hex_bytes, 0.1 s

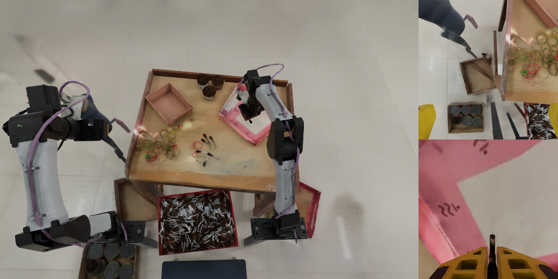R 196 908 582, -1 100 6, 90 -2 44, 7. L -374 664 371, 2 88 47, 100 -2 1, 94. Camera 970, 2 89 46, 100 -2 0

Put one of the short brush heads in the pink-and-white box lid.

7F680F82F800800800FFF800800800800800800000
